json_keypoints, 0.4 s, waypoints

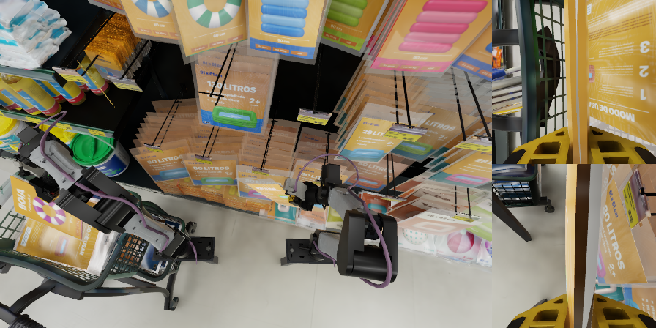R 194 -154 864, 23 59 -77, 96 -28 7, 12. L 124 606 1039, -46 51 -72, 78 -17 -61, 8. Camera -78 4 1736, 42 2 -91, 2 -100 -1
{"right": {"points": [166.2, -224.7, 956.2, 178.8, -149.2, 862.4, 209.4, -158.1, 864.8]}, "left": {"points": [178.8, 544.5, 1126.1, 134.2, 603.6, 1030.6, 112.8, 608.2, 1047.5]}}

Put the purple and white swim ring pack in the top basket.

{"right": {"points": [175.2, -158.6, 913.4, 178.0, -52.5, 856.5, 198.0, -55.5, 855.5]}, "left": {"points": [164.1, 583.5, 1034.4, 88.7, 633.9, 955.2, 76.0, 635.4, 970.7]}}
